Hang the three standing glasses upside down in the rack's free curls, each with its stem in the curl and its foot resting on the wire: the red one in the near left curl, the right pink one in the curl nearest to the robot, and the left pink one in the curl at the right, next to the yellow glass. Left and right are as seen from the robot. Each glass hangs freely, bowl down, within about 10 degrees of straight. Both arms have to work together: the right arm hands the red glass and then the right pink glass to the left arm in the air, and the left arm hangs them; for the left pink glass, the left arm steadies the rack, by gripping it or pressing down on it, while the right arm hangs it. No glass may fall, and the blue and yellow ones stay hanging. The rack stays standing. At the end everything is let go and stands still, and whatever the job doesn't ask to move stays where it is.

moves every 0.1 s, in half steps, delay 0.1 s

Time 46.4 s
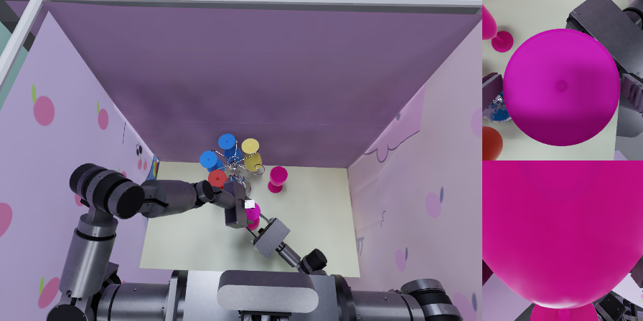C565 R507774316428480567432499427069e583753218 L509749314545589503507500400078e439633293

hold
L500500502500500500460
L500500500500500500460
L500500500500500500460
L500500502500500500460
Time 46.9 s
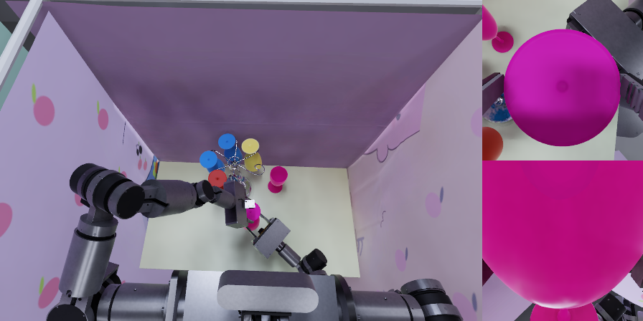C565 R507774316428480567432499427069e583753218 L509749315545589503507500400075e439633293

L500500500500500500460
hold
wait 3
R500500500500500500514
R500500500500500500510
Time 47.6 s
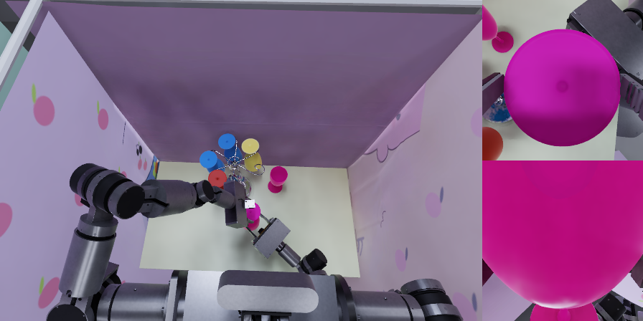C565 R507774316428480567432499427072e583753218 L509749315546589503507500400075e439633293

R500500500500500500506
hold
hold
hold
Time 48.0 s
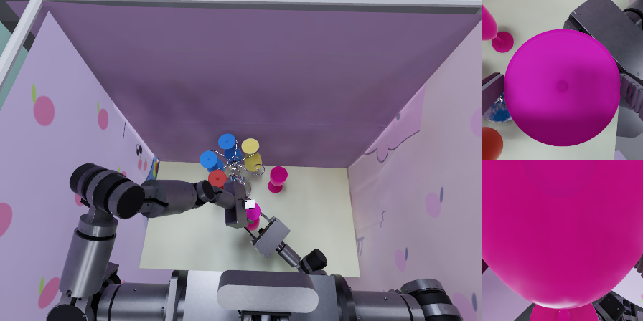C565 R507774316428480567432499427079e584752215 L509749315546589503507500400075e439633293

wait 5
R517500485e505498482
R556502450500502502500e517492441
R579504418e526484413
R559504427498498498500e521482429
R523500469e509492470
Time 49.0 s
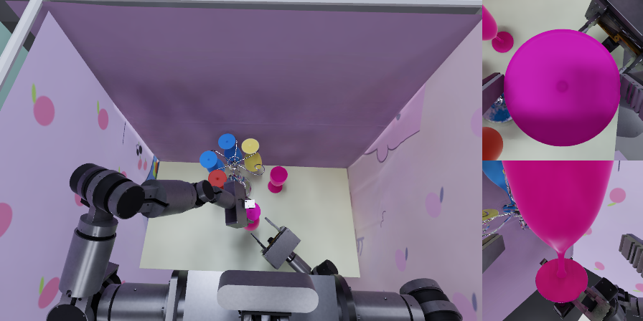C565 R519774302428480567432499426079e587751206 L509749315546589503507500400075e439633293

R504500494
hold
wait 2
L500502508498496500490e504502500
L499504528496488500490e510508500
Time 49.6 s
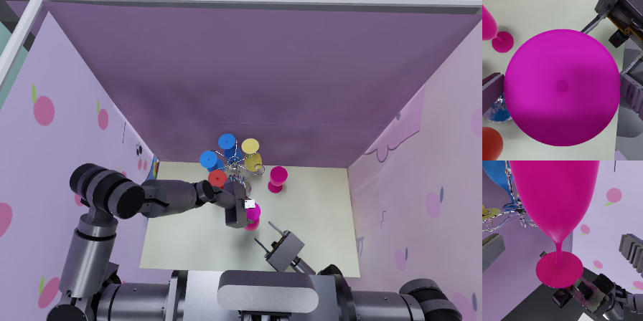C565 R520773302428480566432499426079e588750203 L509749315546589503507499400075e440633293

L498508552494478502490e516514501
L499508570492470502490e522520501
L499504580494468500490e524524501
L499500576492466500490e524524501
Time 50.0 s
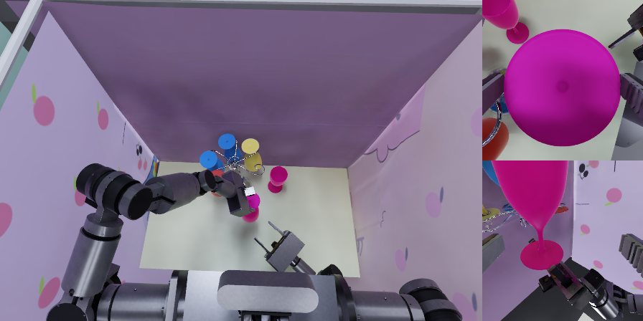C565 R520773302428480566432499426079e588750203 L509751330544590508529494405075e444637293

L501496570492468500490e524524501
L505494560494476500490e522522501
L504494544496482500490e518518499
L503494524498490500490e510510500
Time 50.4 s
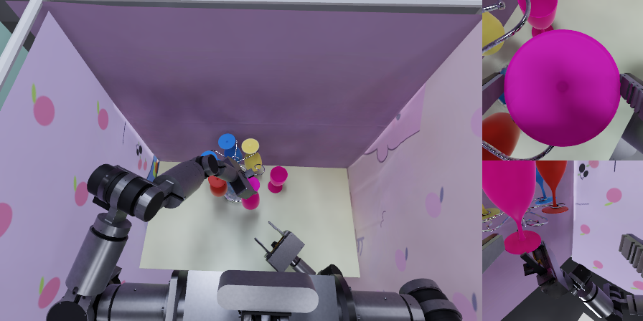C565 R520773302428480566432499426079e588750203 L509749343542590512548490413075e448641294

L502498508e504504500
hold
hold
hold
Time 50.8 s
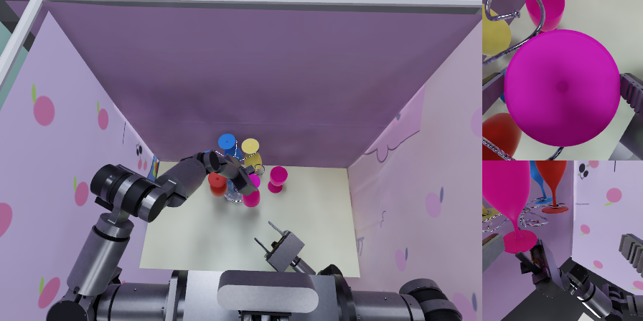C565 R520773302428480566432499426079e588750203 L510749344542590512550489414075e449643294

hold
L490506508
L485510515
L487508515498500502490
L485504515
L481504517498500500490e473508525
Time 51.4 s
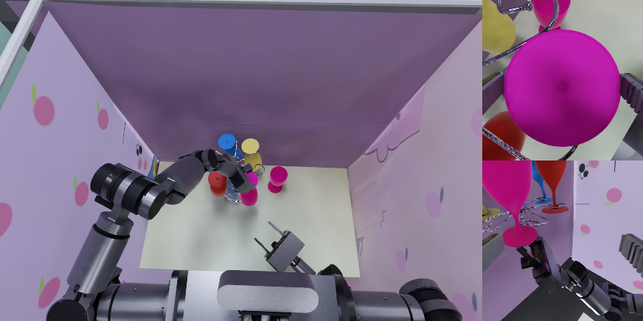C565 R520773302428480566432499426079e588750203 L507750347541591512549489414075e447644296

L485504515e471506525
L485502513
L479500513498500500490
L476500507
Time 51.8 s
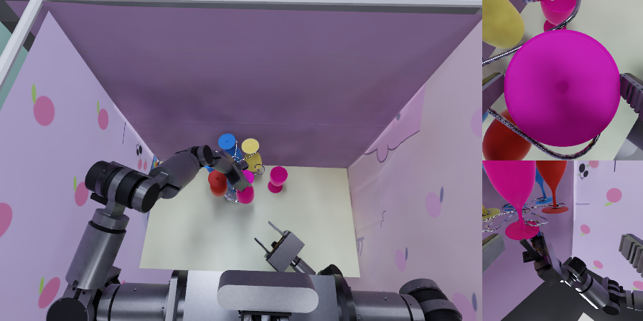C565 R520773302428480566432499426079e588750203 L503751350541591510549488414075e443644299

L478500503
L480500499
L480498495502500498490
L482498491504500498490e466482507
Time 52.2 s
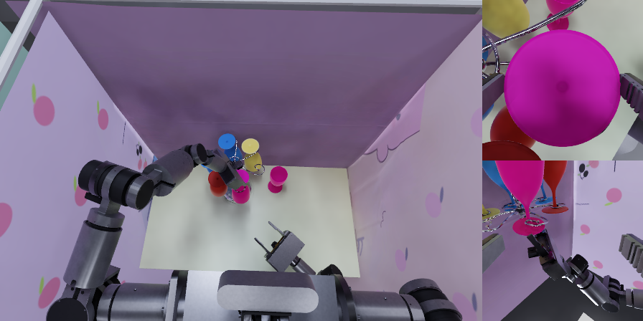C565 R520773302428480566432499426079e588750203 L499751350541591510549488414075e440643301

L483498489506498498490
L487498487506498498490
L491498484506498496490
L493498482506500496490
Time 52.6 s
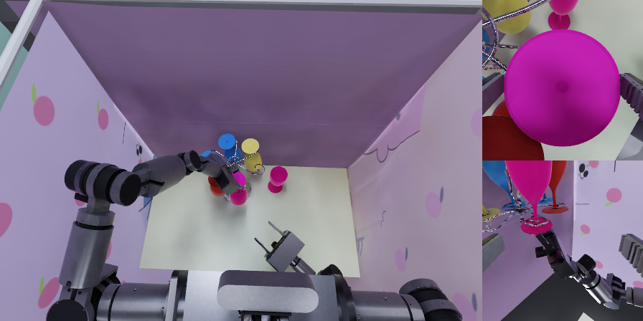C565 R520773302428480566432499426079e588750203 L495751346543589514549490414075e433639301

L493500478
L497500480504500500490
L503498482
L507498484
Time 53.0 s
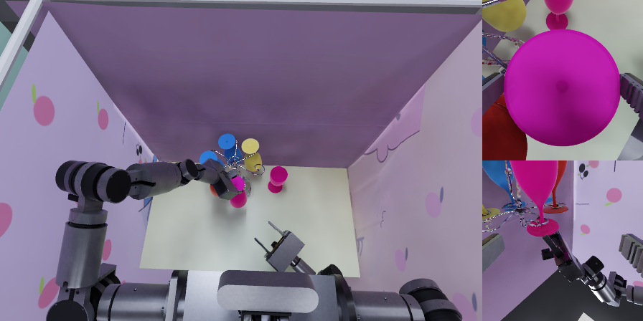C565 R520773302428480566432499426079e588750203 L495751341543589516549492413075e429637302

L511500485502500502490
L510500492e520496489
L510500498
L514500499498498502490
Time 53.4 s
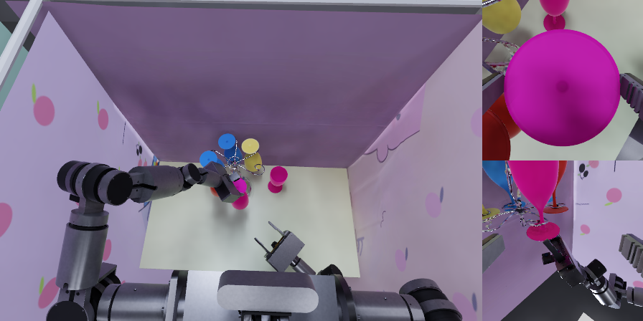C565 R520773302428480566432499426079e588750203 L497751340543589518549493413075e431636300

L514502499
L508500500
L506502502502502502490
L508502504502500504490
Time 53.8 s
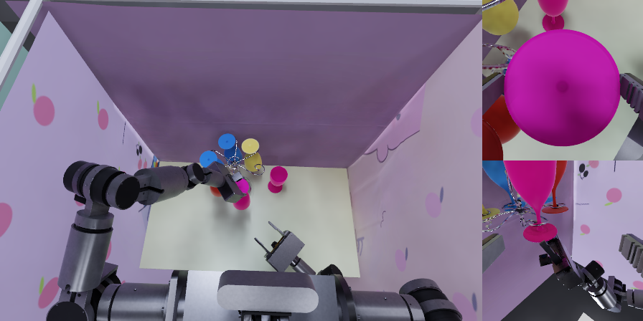C565 R520773302428480566432499426079e588750203 L499751340542589517549494413075e436637298

L506502506
L506500506
L506500504500500502490
L504502504502502504490
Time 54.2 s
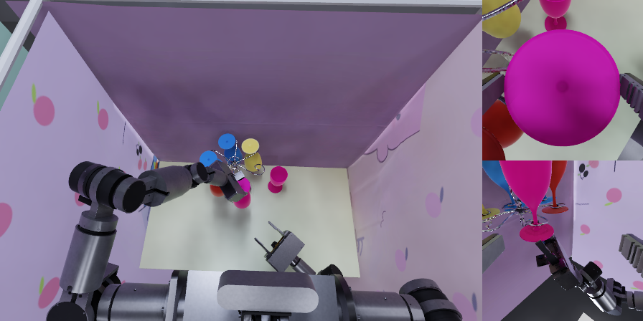C565 R520773302428480566432499426079e588750203 L500751341540590518550495414075e438637297

L502504504e502504502
L500502506504500502490e498502504
L500502504
L502502504502500504490
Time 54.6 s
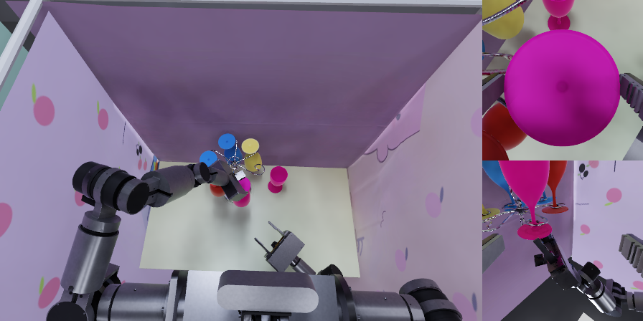C565 R520773302428480566432499426079e588750203 L500752342538590520550498413075e440638296

L502502504
L502502504504500502490e502502500
L500502504504500502490
hold
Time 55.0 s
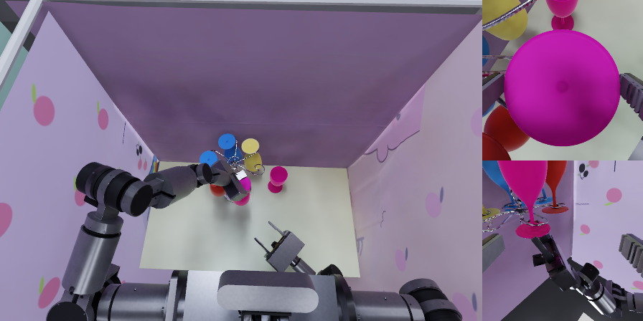C565 R520773302428480566432499426079e588750203 L501752343536591522550501413075e442638295

L498502502502500502490
L498504504504500504490
L498504502
L498502502502500504490
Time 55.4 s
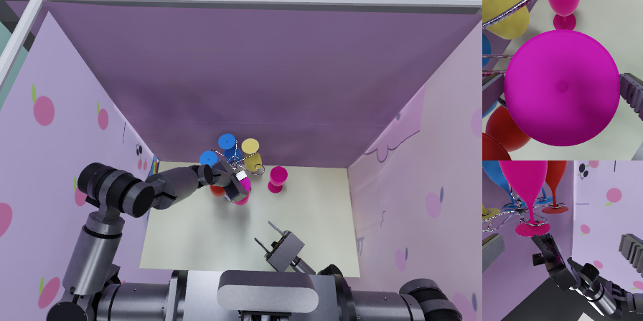C565 R520773302428480566432499426079e588750203 L501753343535591523550503413075e443638295

L498502504504500504490
Le496500504
Le492500506
hold
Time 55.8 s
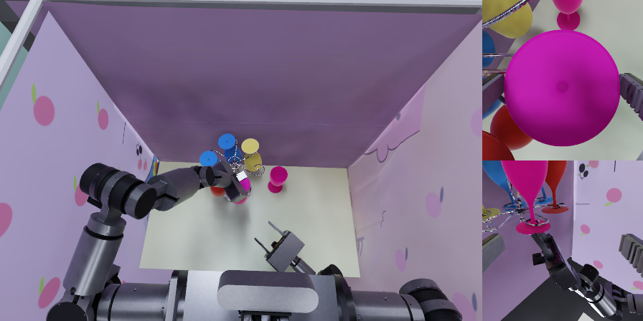C565 R520773302428480566432499426079e588750203 L500754344533591525549506413075e444638294

hold
hold
hold
hold
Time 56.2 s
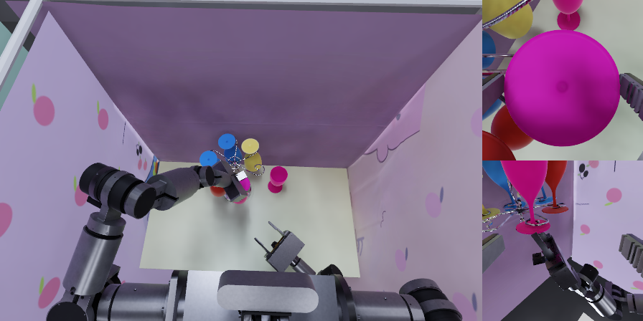C565 R520773302428480566432499426079e588750203 L500754344533591525549506413075e444638295

L500502500
L500504500
hold
L500502500
L500504500
hold
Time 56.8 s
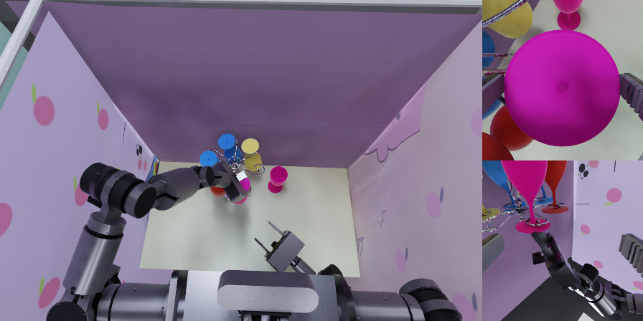C565 R520773302428480566432499426079e588750203 L500754344533591525549506413075e444639295

L500504500
hold
L500500500
hold
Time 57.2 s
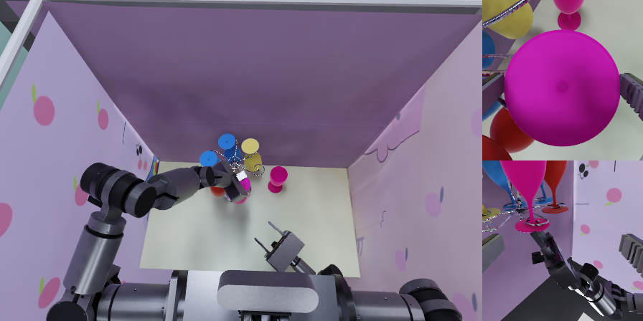C565 R520773302428480566432499426079e588750203 L500754344533591525549506413075e444639295

hold
hold
L500500500500500500514
hold
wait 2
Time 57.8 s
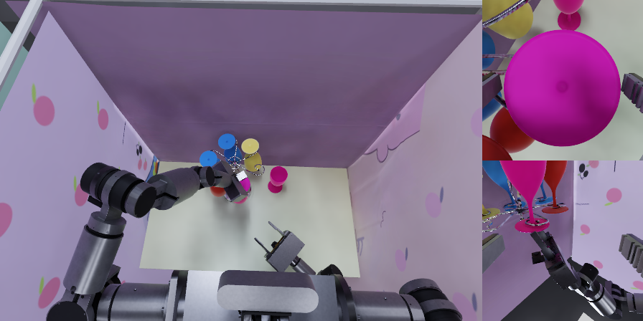C565 R520773302428480566432499426079e588750203 L500754344533591525549506413080e444639295

hold
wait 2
L498486498
L494470496
L492460496
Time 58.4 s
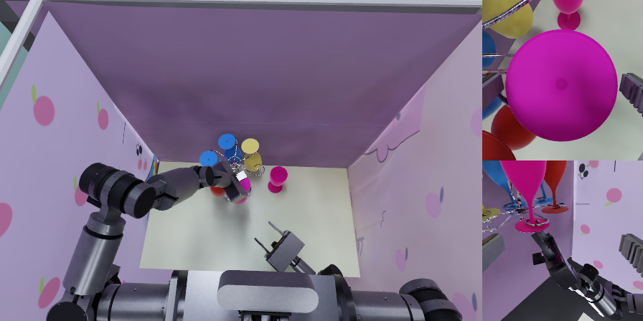C565 R520773302428480566432499426079e588750203 L500753344533591525549506413078e443638294

L494454494
L494462496
L496474498
L498488498
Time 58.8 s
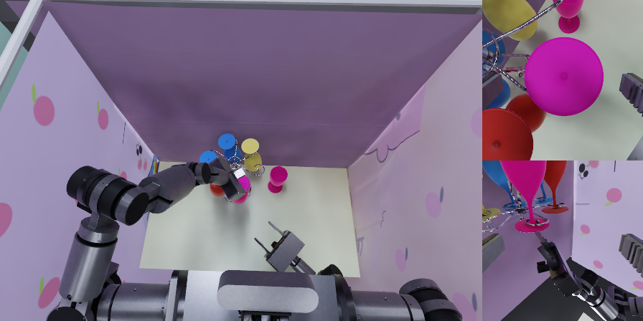C565 R520773302428480566432499426079e588750203 L498744343533591525549506413078e442632290

L500496500e490498504
Le492500506
hold
hold
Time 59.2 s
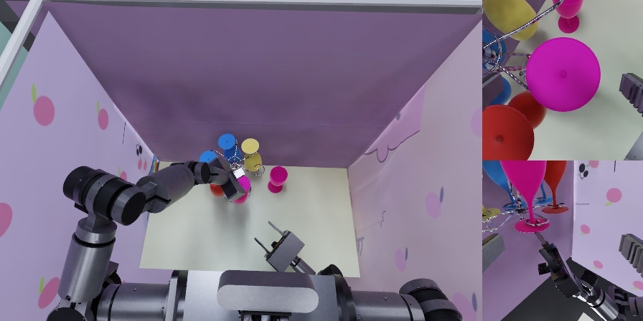C565 R520773302428480566432499426079e588750203 L498744342533591525549506413078e441631290

hold
hold
hold
L496502502e498500502
L490504510498500500500e496504506
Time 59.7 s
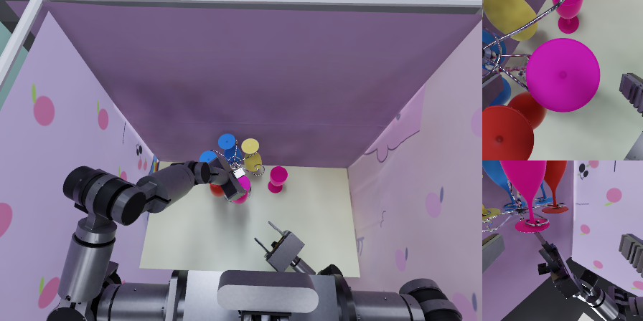C565 R520773302428480566432499426079e588750203 L498743343533591525549506413078e441632290

L485504521496502498500e497510512
L479506529494504494500e495514516
L480504535494504492500e493516518
L482500543495504488500e491518520
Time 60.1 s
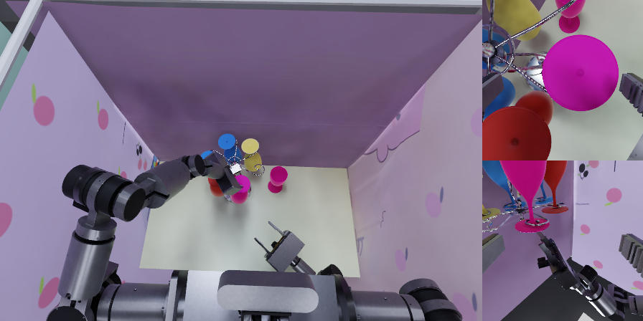C565 R520773302428480566432499426079e588750203 L494744348537591521546502411078e440634293

L482496549499506486500e491520522
L486490549503506486500e491520520
L488488549505508486500e491518518
L492486544507506486500e493518516
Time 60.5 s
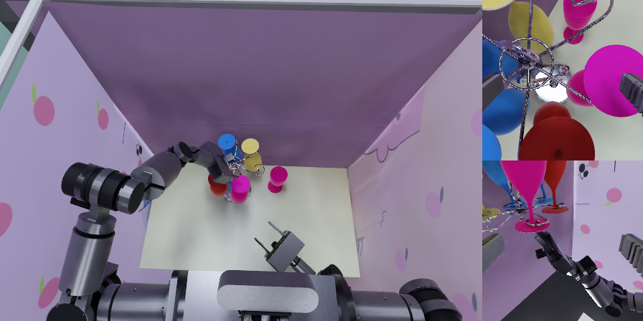C565 R520773302428480566432499426079e588750203 L491743358546586520541499409078e438637296

L496486536507504488500e495514512
L497490522504502492500e496508508
L498498508e498504504
hold
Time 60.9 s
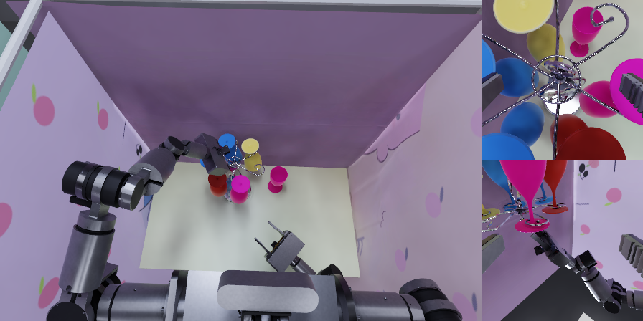C565 R520773302428480566432499426079e588750203 L490740364553582522539500408078e437640299

hold
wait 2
L506514506e506514506
L523542513e517540517
L528550511e517544519
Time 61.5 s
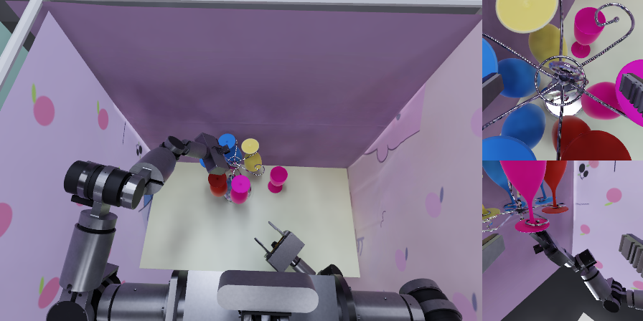C565 R520773302428480566432499426079e588750203 L492744366553582522539500408078e438642300

L514526503e508522510
L502504500
hold
hold
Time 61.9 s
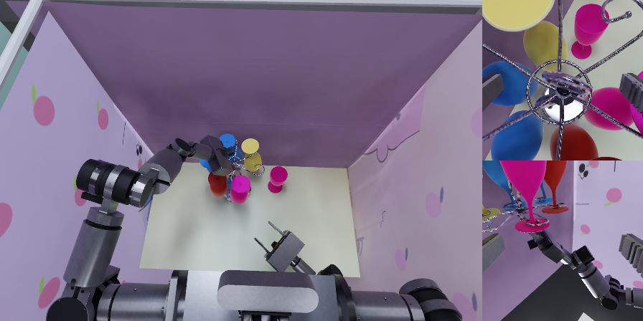C565 R520773302428480566432499426079e588750203 L494748367553582522539500408078e439647302

hold
L500500500500500500494
L500500500500500500494
L500500500500500500488
L500500500500500500488
L500500500500500500488
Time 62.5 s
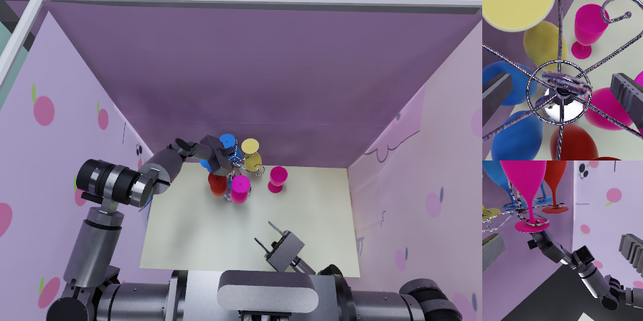C565 R520773302428480566432499426079e588750203 L494748367553582522539500408063e439647302

L500500500500500500488
L500500500500500500488
L500500500500500500488
L500500500500500500488
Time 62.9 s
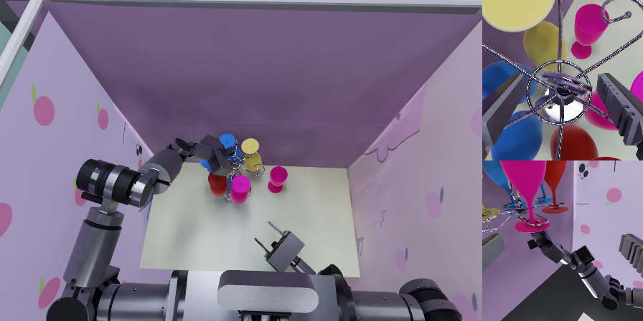C565 R520773302428480566432499426079e588750203 L494748367553582522539500408045e439647302

L500500500500500500488
L500500500500500500488
L500500500500500500488
L500500500500500500488
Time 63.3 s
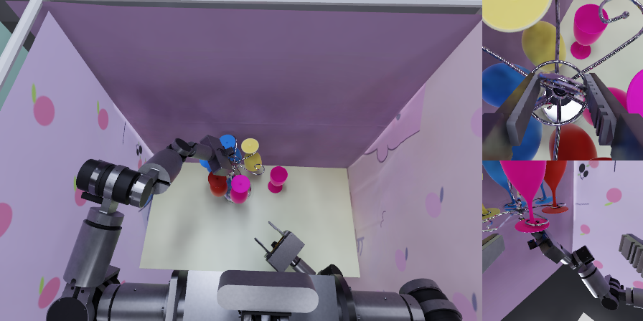C565 R520773302428480566432499426079e588750203 L494748367553582522539499408029e440647302

L500500500500500500488
L500500500500500500494
L500500500500500500494
L500500500500500500494
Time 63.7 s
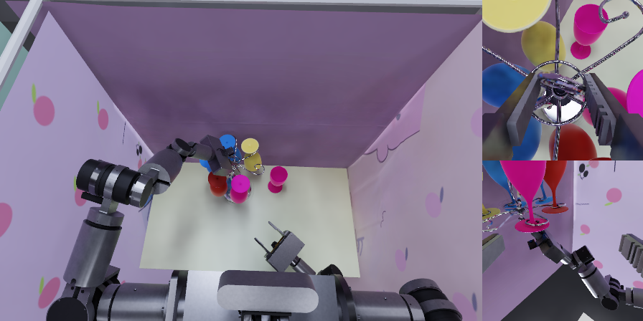C565 R520773302428480566432499426079e588750203 L494748367553582522539499408029e440647302

L500500500500500500504
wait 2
R500502500e500500502
R502502504496500504500e498500502
R504502508492500506500e498500504
R505506514488502509500e498502504
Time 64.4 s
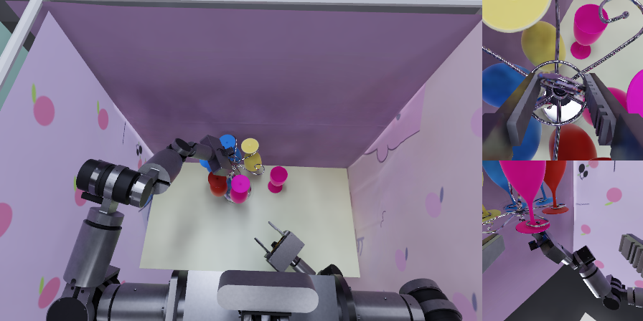C565 R520774302428480566433496426079e588750203 L494748367553582522539499408029e440647302

R507508518485502513500e498502508
R509506520481500517500e498504510
R509508522479500519500e498504510
R511510526477502523500e497504512
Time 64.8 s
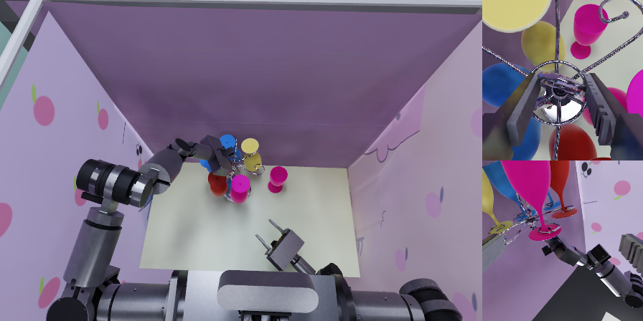C565 R522775306431481570434477428079e587750205 L494748367553582522539499408029e440647302

R513510529473502525500e497504512
R513512531471502527500e497504512
R515514533469504531500e497504514
R515514533467502533500e497504516
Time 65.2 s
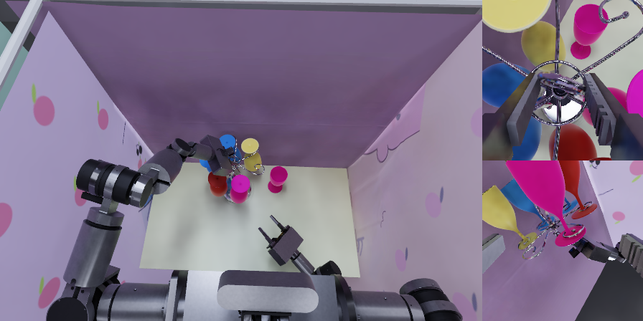C565 R525778313436483575441448438079e587751208 L494748367553582522539499408029e440647302

R518514535468502535500e497504516
R518516537466504538500e497504518
R518518537464504540500e495504518
R520518537466504542500e495504518
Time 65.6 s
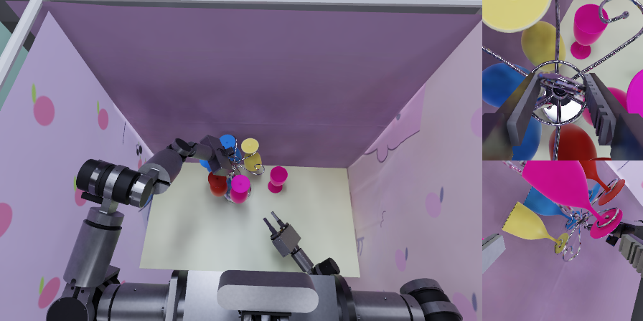C565 R529782320442487581460418458079e586752212 L494748367553582522539499408029e440647302

R520518539466506544500e495504520
R520518537466506546500e495504520
R520520537466504548500e495504520
R522520537464506548500e495504520
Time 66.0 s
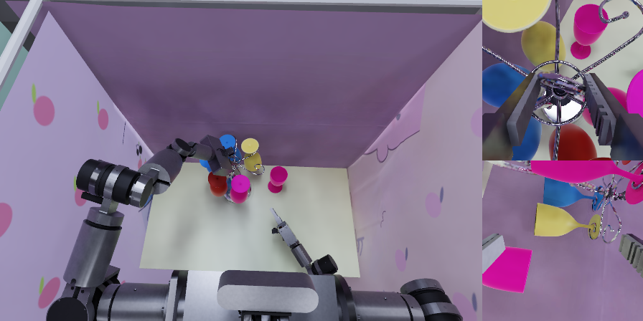C565 R533786328450490586492402484079e585753216 L494748367553582522539499408029e440647302

R522520537466508548500e495502518
R520522535468508549500e495502522
R517520533468506551500e497502522
R517520531470506549500e497502520
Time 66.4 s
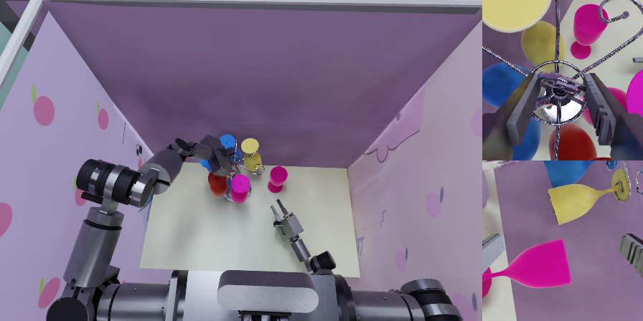C565 R537790335457495590525403507079e584754220 L494748367553582522539499408029e440647302

R519520531472508547500e495502520
R517520531472510549500e495500520
R515520527474510547500e497500518
R515520525474508547500e497500516
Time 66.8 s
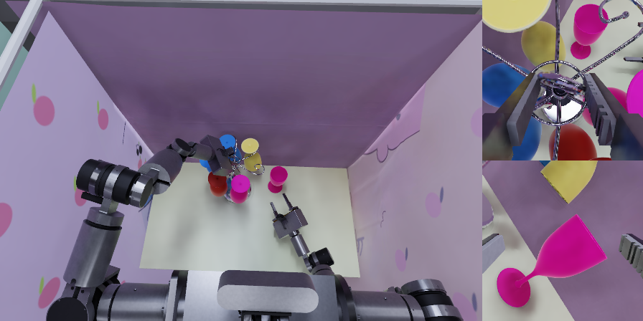C565 R541795342465501594564427525079e583754225 L494748367553582522539499408029e440647302

R513518523476508545500e497500516
R513518521480510543500e497500516
R511518520480510541500e497500516
R511516518482508537500e497500512
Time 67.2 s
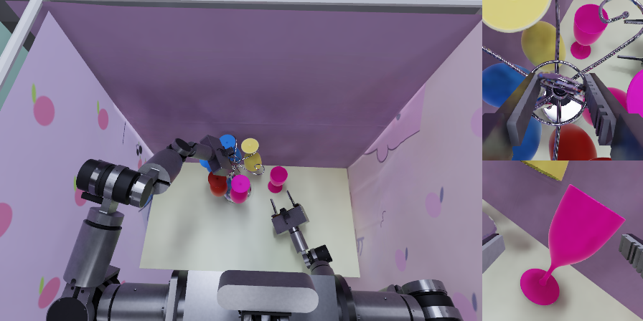C565 R544800347471507595586458530079e582754228 L494748367553582522539499408029e440647302

R509514516484508535500e497500512
R507512514485508533500e497500512
R507512512487506529500e497500512
R506510510489506525500e498500510
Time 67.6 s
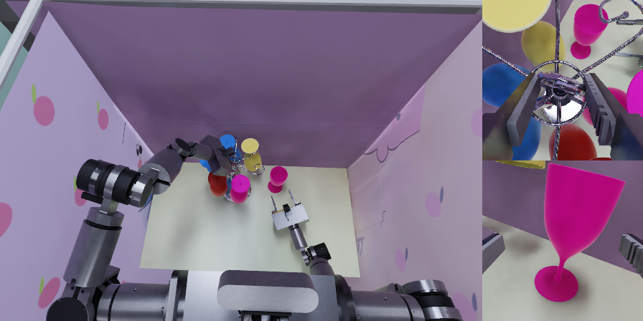C565 R546802350474510596595485527079e581754231 L494748367553582522539499408029e440647302

R504508510491506520500e498500508
R502508508493504516500e498500508
R502504504496502510500e498500506
R502502502498502506500e498500502
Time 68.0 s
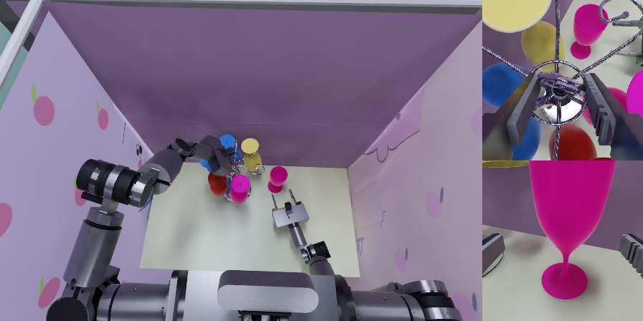C565 R547804351476513596597498525079e581754232 L494748367553582522539499408029e440647302

Re500500502
hold
hold
hold
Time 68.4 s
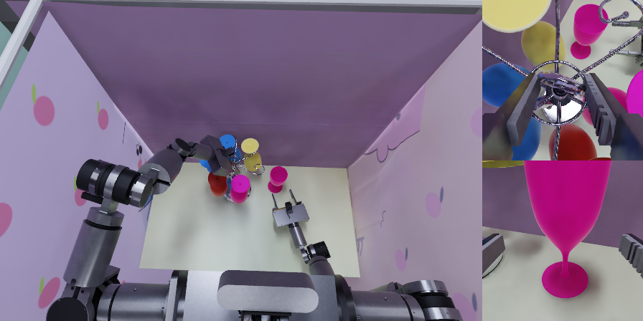C565 R547804351476513596597499524079e581754233 L494748367553582522539499408029e440647302

hold
R499502512
R497504524
R495502528
R497500520
R497502518e515504521
